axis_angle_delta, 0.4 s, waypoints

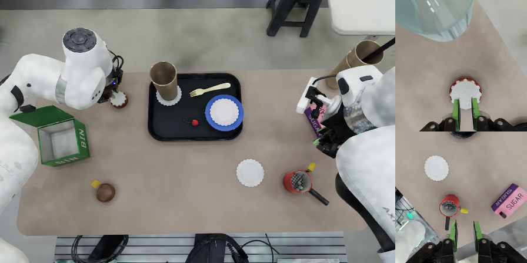R 446 -317 291, -1 1 -100, 86 -51 -1, 28. L 664 287 74, 7 14 -99, 86 -51 -1, 20. Camera 314 -17 875, 25 1 -97, -1 -100 -1

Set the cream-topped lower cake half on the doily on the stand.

right position: 0.0 0.0 0.0
left position: 0.0 0.0 -1.0; rotation: -0.16 -0.98 -0.14 0.5; gripper: 7.3
